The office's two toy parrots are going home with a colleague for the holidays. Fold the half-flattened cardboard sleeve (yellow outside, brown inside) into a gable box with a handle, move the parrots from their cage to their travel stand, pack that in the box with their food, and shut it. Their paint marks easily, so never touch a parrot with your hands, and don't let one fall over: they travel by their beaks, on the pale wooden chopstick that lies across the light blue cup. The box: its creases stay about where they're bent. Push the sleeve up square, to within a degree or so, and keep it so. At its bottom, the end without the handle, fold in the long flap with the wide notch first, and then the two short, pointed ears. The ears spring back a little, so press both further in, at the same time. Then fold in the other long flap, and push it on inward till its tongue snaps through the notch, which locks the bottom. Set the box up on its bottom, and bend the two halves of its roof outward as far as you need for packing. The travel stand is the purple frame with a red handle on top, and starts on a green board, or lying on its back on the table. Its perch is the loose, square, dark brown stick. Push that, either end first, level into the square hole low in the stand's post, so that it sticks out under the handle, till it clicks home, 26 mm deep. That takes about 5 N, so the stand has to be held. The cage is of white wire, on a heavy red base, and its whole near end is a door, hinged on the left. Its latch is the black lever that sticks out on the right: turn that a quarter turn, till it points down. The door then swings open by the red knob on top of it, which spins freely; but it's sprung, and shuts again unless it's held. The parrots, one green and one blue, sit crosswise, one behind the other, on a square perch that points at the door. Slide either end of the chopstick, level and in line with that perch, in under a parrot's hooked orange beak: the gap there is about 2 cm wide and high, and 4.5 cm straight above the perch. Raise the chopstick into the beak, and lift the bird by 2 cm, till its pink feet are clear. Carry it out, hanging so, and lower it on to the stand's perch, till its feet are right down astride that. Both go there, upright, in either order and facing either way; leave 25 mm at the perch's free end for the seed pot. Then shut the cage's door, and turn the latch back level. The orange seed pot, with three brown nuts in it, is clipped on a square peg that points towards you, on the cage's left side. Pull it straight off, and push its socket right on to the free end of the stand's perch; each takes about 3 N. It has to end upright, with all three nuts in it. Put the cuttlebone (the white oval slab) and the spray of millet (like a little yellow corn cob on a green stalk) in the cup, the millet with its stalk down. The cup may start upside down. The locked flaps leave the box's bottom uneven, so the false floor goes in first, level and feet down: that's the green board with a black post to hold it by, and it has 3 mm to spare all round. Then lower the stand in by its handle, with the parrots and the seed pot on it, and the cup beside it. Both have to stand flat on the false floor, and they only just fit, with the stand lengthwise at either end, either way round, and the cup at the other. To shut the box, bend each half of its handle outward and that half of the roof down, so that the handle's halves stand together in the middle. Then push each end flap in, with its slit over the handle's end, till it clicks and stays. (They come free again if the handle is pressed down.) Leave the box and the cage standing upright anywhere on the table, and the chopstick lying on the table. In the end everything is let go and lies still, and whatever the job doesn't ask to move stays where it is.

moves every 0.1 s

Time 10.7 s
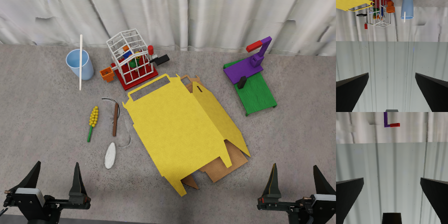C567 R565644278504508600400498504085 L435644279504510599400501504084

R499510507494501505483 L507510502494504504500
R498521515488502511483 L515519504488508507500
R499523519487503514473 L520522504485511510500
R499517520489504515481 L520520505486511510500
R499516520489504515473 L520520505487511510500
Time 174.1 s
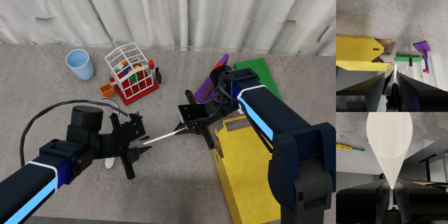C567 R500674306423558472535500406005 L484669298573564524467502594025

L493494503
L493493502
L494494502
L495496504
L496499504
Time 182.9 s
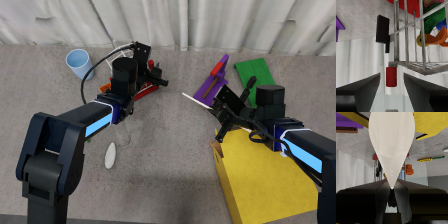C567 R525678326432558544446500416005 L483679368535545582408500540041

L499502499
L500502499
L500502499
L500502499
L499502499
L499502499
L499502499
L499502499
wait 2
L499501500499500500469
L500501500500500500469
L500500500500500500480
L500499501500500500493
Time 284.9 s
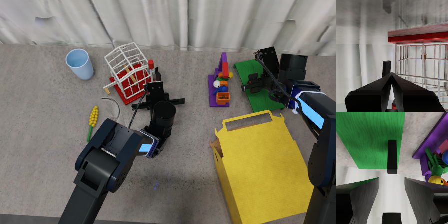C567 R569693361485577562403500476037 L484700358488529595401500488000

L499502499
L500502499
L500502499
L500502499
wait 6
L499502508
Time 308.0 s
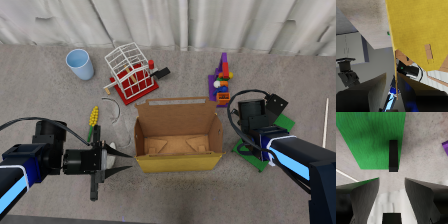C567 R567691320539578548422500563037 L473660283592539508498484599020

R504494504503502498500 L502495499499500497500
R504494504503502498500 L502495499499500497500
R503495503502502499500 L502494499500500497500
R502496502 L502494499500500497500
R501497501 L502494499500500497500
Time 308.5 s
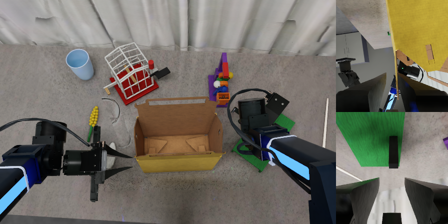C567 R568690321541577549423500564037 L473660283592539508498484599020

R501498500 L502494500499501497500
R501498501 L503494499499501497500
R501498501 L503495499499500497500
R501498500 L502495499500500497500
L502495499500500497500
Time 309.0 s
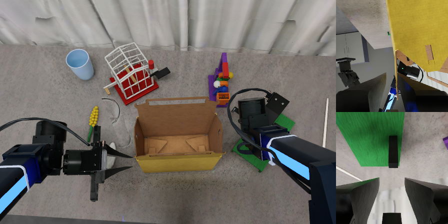C567 R568690321541577549423500564037 L473661283592539508498484599020

L502494499500500497500
L502494499500500497500
L502494499500500497500
L502494499499500497500
L502494499499500497500
L502494499499500497500
L502494500500501497500
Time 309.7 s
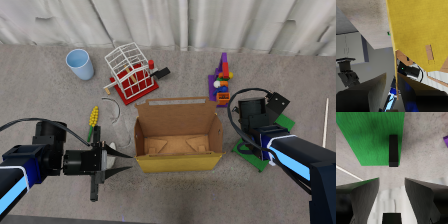C567 R568690321541577549424500565037 L473660283592539508498484599020

L502494500500501497500
L502495499500500497500
L502495498499500497500
L502494499499500497500
L502494500500500497500
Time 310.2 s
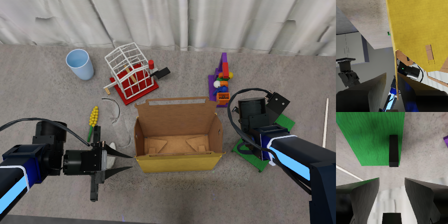C567 R568690321542577549424500565037 L473661283592539508498484599020

L502494500500500497500
L502494499500500497500
R497487493501491499492 L491477506499500499505
R493473487502483498492 L480460514498500501505
R489464487503478498495 L479453517494501505507
R488464487503476498500 L485456515491503508505
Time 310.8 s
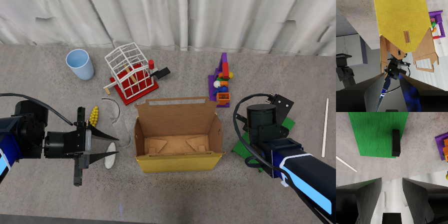C567 R566680316533575558413500550030 L466647291589544509498485599027

R489469486502477498500 L498470520490502510500
R490473488501479498500 L508484525490501511500
R491478490501483498500 L512494525491501510500
R491479489500483499500 L515497526492499509500
R490478489500483499500 L519500527493497508500
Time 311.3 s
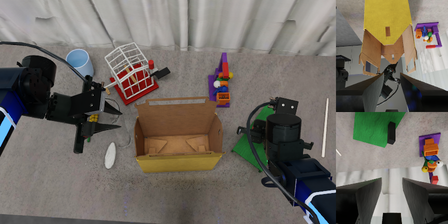C567 R564668310520572566404502527030 L469641303581559502503493600029

R490478489501483499500 L522501528494497508500
R490478488501483498500 L523500529496495507500
R490477487501482498500 L525500528497494507500
R490477488501482499500 L526499527498494506500
R488476487501480498500 L516499516498496503500
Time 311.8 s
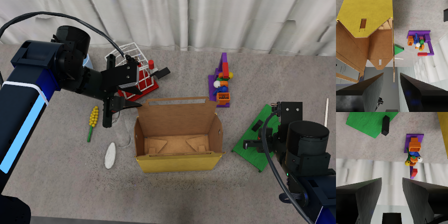C567 R561656304503570571400504501030 L481642317571570503498498600029

R486474486501477498500 L506499506498498500500
R483474486502475498500 L502498500
R482478487502475498500 L502498500
R480482488502474498500 L502498499
R479484489503474498500 L502498499
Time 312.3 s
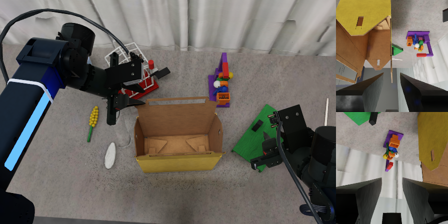C567 R555646298482569569406508467030 L481642318570571504497498600029

R478486489503474498500 L502498499
R478487490503474498500 L502498499
R478489491504475499500 L502498499
R477491491504475499500 L502498499
R476493491504474499500 L502498500
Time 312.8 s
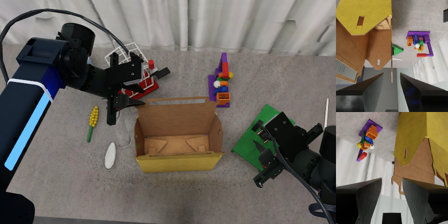C567 R546643293460568561424513436030 L481642318570571503497499600029

R476493492504474499500 L502498500
R476494492504474499500
R476495492504475499500
R475496491504474499500
R475496491503474500500
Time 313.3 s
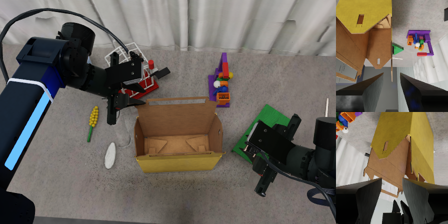C567 R538643290443569545452517414030 L482642318571570503497499600029

R475496491503474500500
R475496491504475500500
R482496493503483501500
R484496494503485502500
R484495494502484502500
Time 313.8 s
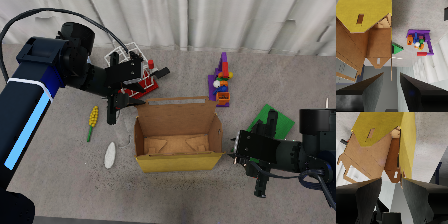C567 R530643287435570529479521404030 L482642318571570503497499600029

R483495494502484502500
R488495495501489502500
R489496495501491502500
R489495495501490502500
R488495495502489502500
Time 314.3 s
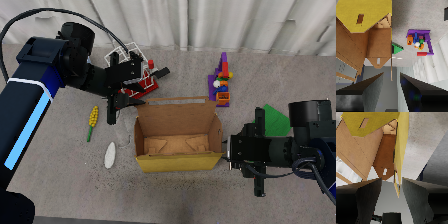C567 R527643286432571520494522403030 L482642318571570503497499600029

R488495495502489503500
R487496495501489503500
R490496496500492503500
R493495497500495503500
R495495497500498503500
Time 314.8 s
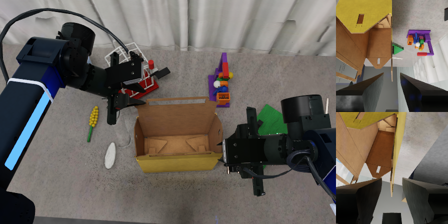C567 R524643285431571514504523403030 L482642318571570503497499600029

R495495498500498503500
R495495498500498503500
R495495498500498503500
R495496498500499503500
R496496498500499504500
R496496499500499503500
R496496499500499503500
R496496499500498503500
R496495499500498503500
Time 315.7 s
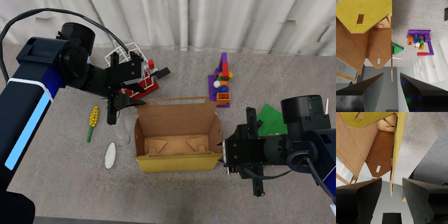C567 R524643285431571514504523403030 L482642318571570503497499600029

R496495498500499503500
R496495498500499503500
R496496499500499503500
R496497499499499503500
R496497499499499503500
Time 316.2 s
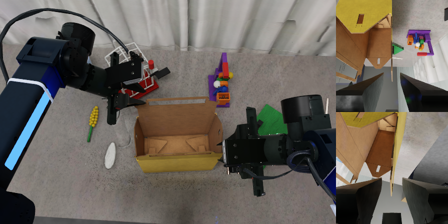C567 R524643285431571514504523403030 L482642318571570503497499600029

R496496498500499503500
R496495498500499503500
R496496499500499503500
R496497499499499503500
R496496499499499503500
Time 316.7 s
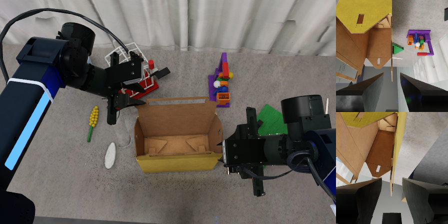C567 R524643285431571514504523403030 L482642318571570503497499600029

R496496498500499503500
R496495498500499503500
R496496499500499503500
R496496499499499503500
R496496499499499503500
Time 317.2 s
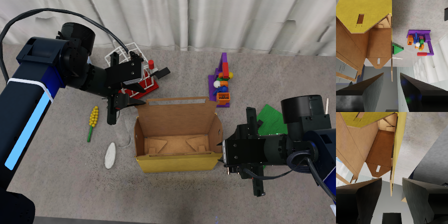C567 R524643285431571514504523403030 L482642318571570503497499600029

R496496498500499503500
R496496498500499503500
R496496499500499503500
R496497499499499503500
R496497499499499503500
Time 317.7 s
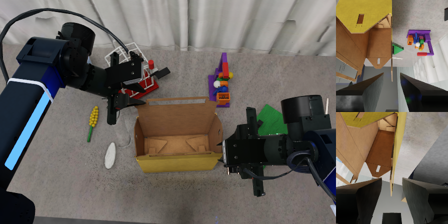C567 R524643285431571514504523403030 L482642318571570503497499600029

R496496499499499503500
R496495498500499503500
R496496498500499503500
R496496498500499503500
R496497499499499503500
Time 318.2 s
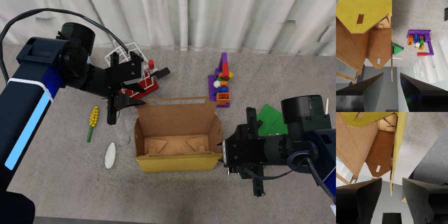C567 R524643285431571514504523403030 L482642318571570503497499600029

R496496499499499503500
R496496499500499503500
R496495498500499503500
R496496499500499503500
R496496499499499503500
R496496498499499503500
R496496498500499503500
R496496498500499503500
R495496499500499503500
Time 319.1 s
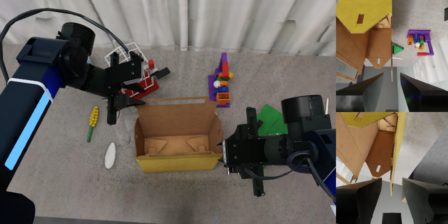C567 R524643285431571514504524403030 L482642318571570503497499600029

R496496499499499503500
R496496499499499503500
R490502499499499503500 L506506500
R485506501500499503500 L511511500
R482510502500499503500 L513514502
R483510503 L515514502
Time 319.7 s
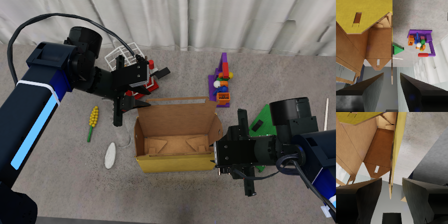C567 R520647285431571513505523403030 L485645318572570503497500600029

R489505502 L508510502
R494500501 L503505502
R496497500500500503470 L499502502501499501471
R496498499500499502470 L498502502501499501471
R496497498500499502484 L498501501501500501484
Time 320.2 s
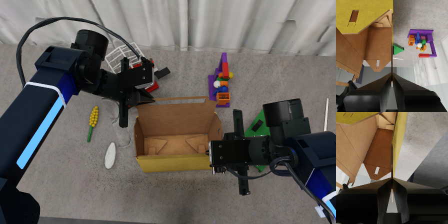C567 R518648286430570514504524403003 L487647318572569503496500600002

R497497499
R497497499
R497497499
R497498497492499502499 L498503512500500501498
R497499495485499502499 L498505523
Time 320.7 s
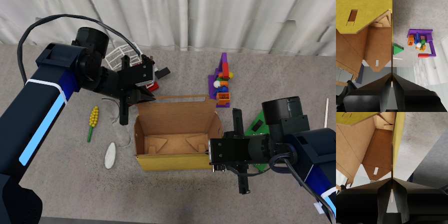C567 R518648286431571511504519402003 L487647320572569503497500600002

R497500489482499502499 L498512527
R497502484481499502499 L498517525
R497508479487499502499 L498523521
R497512476493499503499 L498528517
R497516478497499503499 L499532511
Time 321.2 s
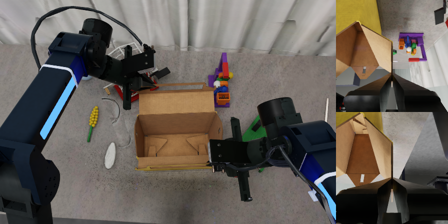C567 R519652280431573498504501400003 L487654331572569504496498600002

R497516483 L499534506
R497519488 L500523502498500501519
R497521491 L500511500498500501519
R496512495500500502520 L489494499499500500514
R496502498500500502520 L481484500
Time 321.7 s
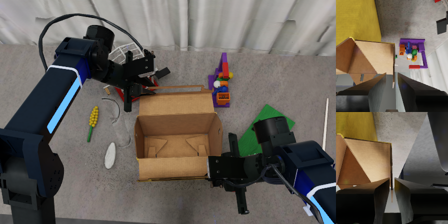C567 R519661274431573498504500400013 L485661333571570502496501600020

R496498500500500502514 L479481499
R497497499 L488486498
R502492498 L497493497
R506488498 L504497497
R507487499500499503500 L503497498
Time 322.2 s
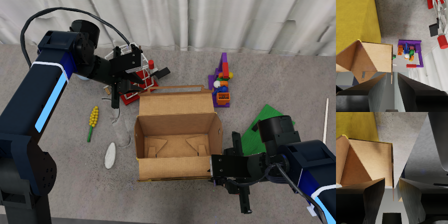C567 R521660275432573499503501400021 L479657333571570503495501600020

R505488498500498503500 L502497499
R503489498499498503500 L502497499
R502489498499498503500 L502497499
R501490498500499504500 L502497499
R501490498500499504500 L502498499
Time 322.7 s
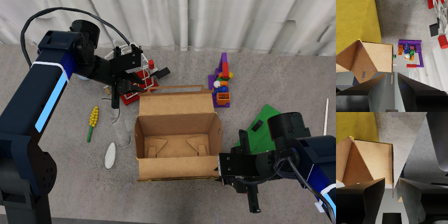C567 R524657275432573498504501400021 L479657333571571503495501600020

R501489498500499504500 L502498499
R499491498499499504500 L502497499
R497493498499499504500 L502497500
R495494499500499504500 L502497500
R495495499500499504500 L502497500
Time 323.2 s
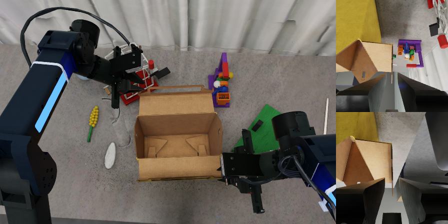C567 R525656275432573498504501400021 L479657333571570503495501600020

R495495500500499504500 L502498499
R495495500500499504500 L502498499
R495495499500499504500 L502499499
R495494499500499504500 L502499499
R495494499500499504500 L502499499
R495494499500499504500 L502498500
R495494499500499504500 L502498500
R496495499500499504500 L501498500
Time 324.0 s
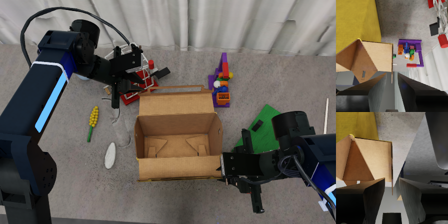C567 R525655274431572497504501400021 L479657333571570503495501600020

R497496500 L501499499
R498498500 L502499499
L501498499
L502498500
L502498500
L501498500
L501499499
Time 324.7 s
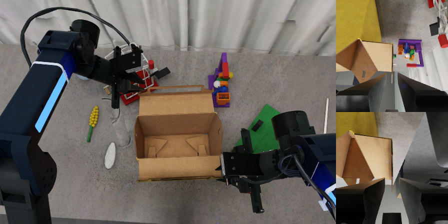C567 R524655274430571497505501400021 L479657333571570503495501600020

L501499499
L501499500
L502498500
L502498500
L501498500
L501498500
R511499510499505498508 L492504501502495499517
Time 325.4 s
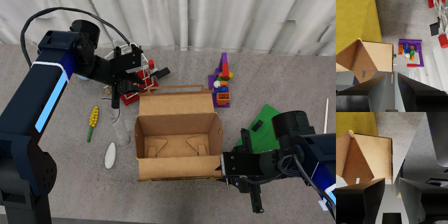C567 R524654274429571497505501400021 L479657333571570503495501600020

R522499521499510496508 L482511503502490498517
R530499527499513495500 L477513506504487497510
R531503526498513494507 L473513509504486497517
R531505526497513494506 L475512509504486497517
R531507526497514494500 L476512508504486496510
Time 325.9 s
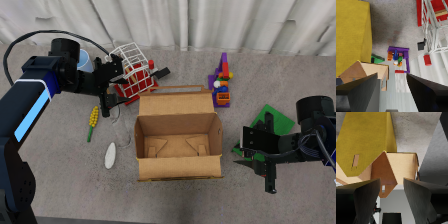C567 R536654286434574508487499401034 L468664333571568518478498597052

R530512525498514494505 L477512508504486496515
R529517525498513494500 L478511509504487496513
R529519526499512494500 L477511510505487497508
R519512517499508496500 L486505507504491498500
R517515515500508496500 L486505509503491498513
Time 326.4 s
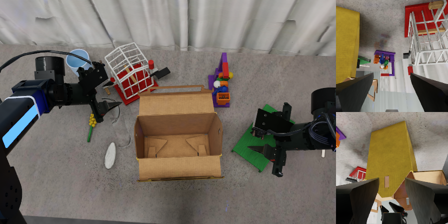C567 R548660297441579518468498405038 L458671336569564535458496591068

R520522518499509496500 L482507510503489498513
R526529522499511495500 L479512511503486497508
R517519514499507496500 L484507509503490499500
R516518514500507497500 L485507511503490499505
R519523517499508497500 L482510512503488498505
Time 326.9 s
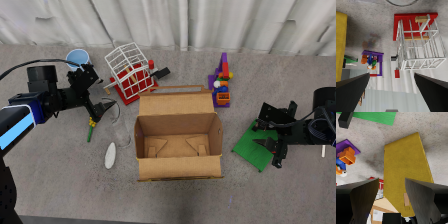C567 R554669303446581522459497409038 L451674339565560546446494584080

R525529521499510495500 L479514513503486498500
R517519515500507496500 L484510510502490499500
R517518515500507496500 L485509511502490499500
R520522518500509496500 L483511513503488499500
R525529520499511495500 L480515515503485498500
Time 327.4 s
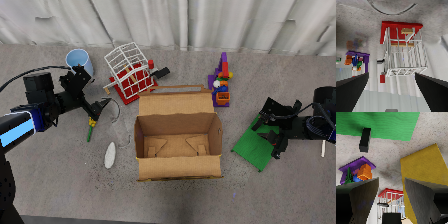C567 R563681311453584527447498415038 L444681343558556559432494573083

R518519514500507496500 L486509511502490499500
R518518515500507496500 L485507512502490499500
R520522518499509496500 L484509514503488498500
R525529520499511496500 L480513517503485498500
R517519513499507497500 L486509512502489499500
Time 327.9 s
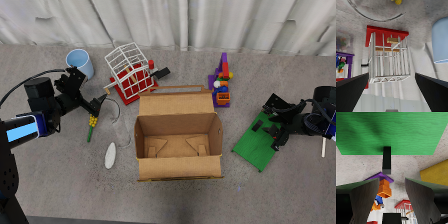C567 R571691319460586531437499422038 L438686349549553569420495560083

R510508506500504498500 L482510515503487498500
R504502503 L476515519504483497500
R503502501 L470520523504478497500
R503502501 L469517524505477497500
R503502501 L480507517505485498500
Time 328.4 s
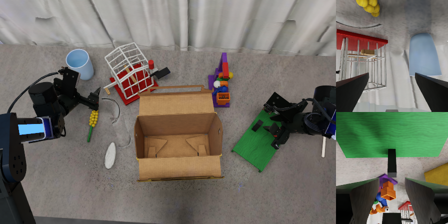C567 R572692320461586532436499423038 L429693356533549581409496540083

R503503500 L482507515504487498500
R503503500 L481508516504486498500
R503502500 L479511514503485498500
R503502500 L486506508502490498500
R503502500 L489503508503492499500
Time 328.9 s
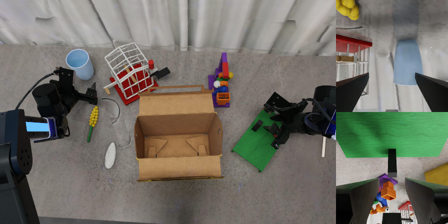C567 R572692320461586532436499423038 L422698362520545587403498523083

R503503500 L489504509503492499500
R503503500 L488506508502491499500
R503502500 L490505506502492499500
R502502500 L491503505502493499500
R502502500 L491503505502494499500
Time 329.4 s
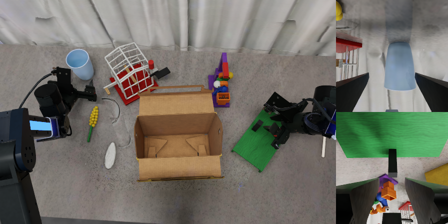C567 R572692320461586532436500423038 L418700365513543589401500514083

R502502500 L491503505502494500500
R502502500 L491503505502494500500
R502502500 L493502503502495500500
R502502500 L496500502502497500500
R501502500 L497499501502497500500
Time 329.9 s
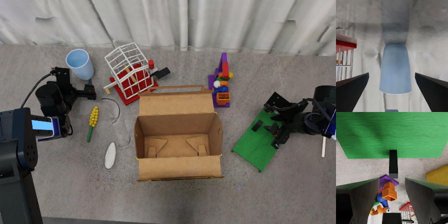C567 R572692320462587532435500424038 L416701366510542590401500511083

L497499501
L497500500
L497500500
L497500500
L497500500
L497501500
L497501500
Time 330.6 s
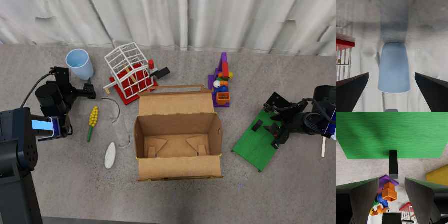C567 R572692320462587532435500424038 L416701366508542591400500509083

hold
hold
hold
hold
hold
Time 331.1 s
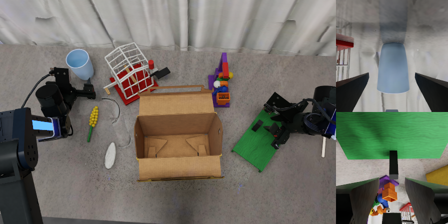C567 R572692320462587532435500424038 L415701366507541591400500508083

hold
hold
R497506502
R494510504500499500500
R492512504
R493509505501498500500
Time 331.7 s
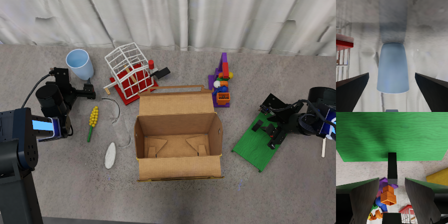C567 R571696321462587531436499423038 L415701366507541591400500508083

R495506504
R496505503
R495505504
R495506503
R495506503500499500500
